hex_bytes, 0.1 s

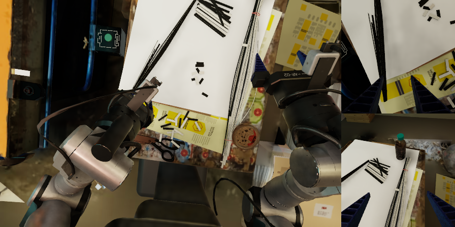R 274 486 103, -5 57 82, 100 0 6, 103. L -83 588 -2, 22 88 41, 76 11 -64, 52. Camera 700, 0 100 -9, 100 0 0

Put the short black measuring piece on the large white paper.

8008008008008008000007B48B08257AA7438519F9
